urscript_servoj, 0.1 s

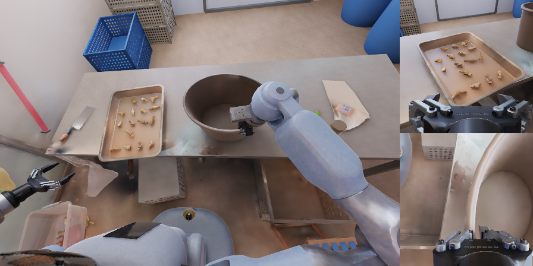R joints -137 -20 117 102 11 -22 -80, 480 -294 739, 21 17 -96, 96 16 24, 12. L joints 129 -51 -110 -123 -51 35 51, 301 444 758, 75 -32 -58, -39 -92 -1, 103. Camera 155 -218 1380, 44 13 -89, 5 -99 -12
servoj([-2.3841, -0.3514, 2.0372, 1.7841, 0.1943, -0.3845, -1.3894]) # right
rq_move(225) # right
servoj([2.2568, -0.8969, -1.9265, -2.1493, -0.8984, 0.6045, 0.8974]) # left
rq_move(0) # left

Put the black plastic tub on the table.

servoj([-2.3866, -0.3540, 2.0356, 1.7830, 0.1967, -0.3864, -1.3933]) # right
rq_move(142) # right
